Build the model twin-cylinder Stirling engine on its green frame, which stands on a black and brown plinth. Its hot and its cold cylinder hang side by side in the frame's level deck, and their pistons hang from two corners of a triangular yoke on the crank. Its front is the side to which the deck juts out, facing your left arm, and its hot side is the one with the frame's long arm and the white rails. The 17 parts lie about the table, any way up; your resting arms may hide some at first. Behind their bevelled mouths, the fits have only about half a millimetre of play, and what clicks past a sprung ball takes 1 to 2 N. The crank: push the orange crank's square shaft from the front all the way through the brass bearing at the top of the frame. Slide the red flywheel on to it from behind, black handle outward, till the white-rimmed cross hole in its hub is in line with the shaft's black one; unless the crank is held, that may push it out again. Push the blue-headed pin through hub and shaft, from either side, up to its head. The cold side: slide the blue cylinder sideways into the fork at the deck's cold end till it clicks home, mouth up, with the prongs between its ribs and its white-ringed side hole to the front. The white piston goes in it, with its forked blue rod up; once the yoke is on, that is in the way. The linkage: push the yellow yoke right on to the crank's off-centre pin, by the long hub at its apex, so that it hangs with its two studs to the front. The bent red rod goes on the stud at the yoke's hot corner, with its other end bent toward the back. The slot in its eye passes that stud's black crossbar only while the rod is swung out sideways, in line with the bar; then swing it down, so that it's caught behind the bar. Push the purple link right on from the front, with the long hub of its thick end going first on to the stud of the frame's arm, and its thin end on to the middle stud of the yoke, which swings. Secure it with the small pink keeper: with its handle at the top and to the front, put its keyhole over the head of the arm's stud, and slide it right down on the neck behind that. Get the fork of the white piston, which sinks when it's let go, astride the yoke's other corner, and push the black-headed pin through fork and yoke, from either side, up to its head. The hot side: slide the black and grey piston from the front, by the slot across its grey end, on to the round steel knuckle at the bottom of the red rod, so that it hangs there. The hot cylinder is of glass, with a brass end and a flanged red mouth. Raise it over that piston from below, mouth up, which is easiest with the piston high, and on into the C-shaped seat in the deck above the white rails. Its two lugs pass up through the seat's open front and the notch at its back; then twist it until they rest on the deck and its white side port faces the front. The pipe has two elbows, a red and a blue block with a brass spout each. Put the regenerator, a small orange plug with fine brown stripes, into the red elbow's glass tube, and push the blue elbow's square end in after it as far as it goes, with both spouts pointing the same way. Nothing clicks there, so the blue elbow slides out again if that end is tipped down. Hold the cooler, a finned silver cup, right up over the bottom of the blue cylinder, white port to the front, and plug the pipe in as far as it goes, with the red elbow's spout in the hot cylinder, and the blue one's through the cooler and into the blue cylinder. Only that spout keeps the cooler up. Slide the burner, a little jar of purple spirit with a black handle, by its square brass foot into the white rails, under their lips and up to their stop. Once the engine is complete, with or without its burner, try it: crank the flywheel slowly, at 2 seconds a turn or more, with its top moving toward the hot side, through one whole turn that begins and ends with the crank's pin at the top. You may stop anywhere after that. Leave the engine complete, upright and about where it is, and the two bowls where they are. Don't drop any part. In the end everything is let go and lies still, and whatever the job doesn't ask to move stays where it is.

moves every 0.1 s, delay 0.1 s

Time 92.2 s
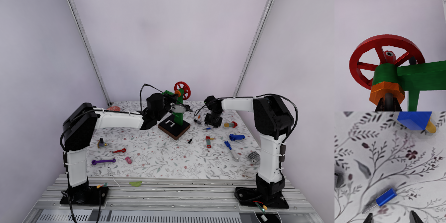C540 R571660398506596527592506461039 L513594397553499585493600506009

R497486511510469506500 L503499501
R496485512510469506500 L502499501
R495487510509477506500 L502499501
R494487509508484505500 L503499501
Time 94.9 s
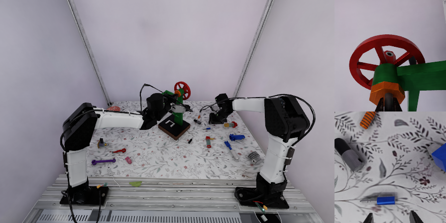C540 R573655400482592535598513515039 L513594397553499585493600506009

R497497499505468501500 L502499501
R496496499505468501500 L503499501
R496496499504468501500 L502499501
R495497499503468501500 L502499501
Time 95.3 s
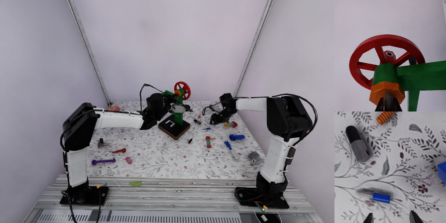C540 R575655400473590533590511541039 L513594397553499585493600506009

R495497500503468501500 L502499501
R496497501503468501500 L503499501
R496498500503468502500 L503499501
R496498498502468502500 L503499501
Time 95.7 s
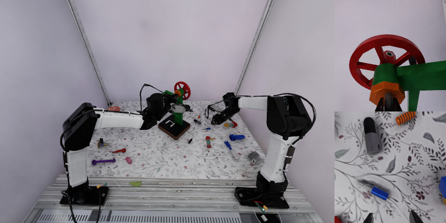C540 R576654399466589529576508565039 L513594397553499585493600506009

R495498498502468502500 L502499501
R495498497501468502500 L502499501
R495498496501468502500 L502499501
R496499494501468503500 L503499501
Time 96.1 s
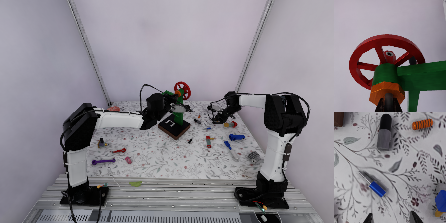C540 R578654400459589522555505583039 L513594397553499585493600506009

R496499493500468503500 L503499501
R496499492500469503500 L503499501
R496499492500469503500 L502499501
R496499490500469503500 L502499501
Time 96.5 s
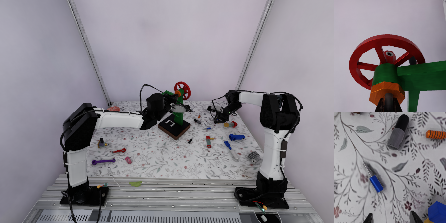C540 R579653401455588513530501595039 L513594397553499585493600506009

R497499489499469503500 L503499501
R497499488498469504500 L503499501
R498498487497469504500 L502499501
R498498485497469504500 L503499501
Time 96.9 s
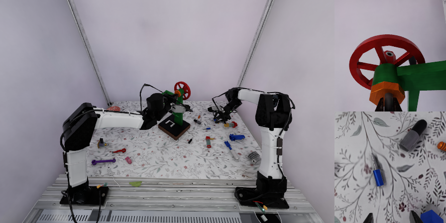C540 R581653401454589504503497600039 L513594397553499585493600506009

R496499485496478504500 L503499501
R495499483495486504500 L502499501
R494499485494493504500 L502499501
R494499489494496504500 L502499501
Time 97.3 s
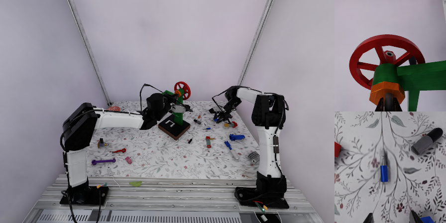C540 R582653400454589496483495598039 L513594397553499585493600506009

R494499491494498504500 L503499501
R494499493495498504500 L503499501
R495500494495499503500 L503499501
R496500495496500502500 L502499501
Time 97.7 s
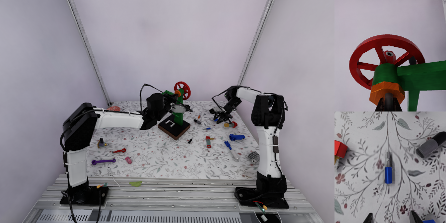C540 R582653399453588493480497598039 L513594397553499585493600506009

R497499497 L502499501
R498499498 L503499501
L503499501
L502499501
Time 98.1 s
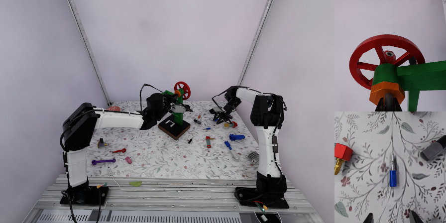C540 R581652397451587490480500598039 L513594397553499585493600506009

L502499501
R493512501 L503499501
R488522501501500500500 L503499501
R484530501 L503499501
R487526500 L503499501
R487523502 L503499501
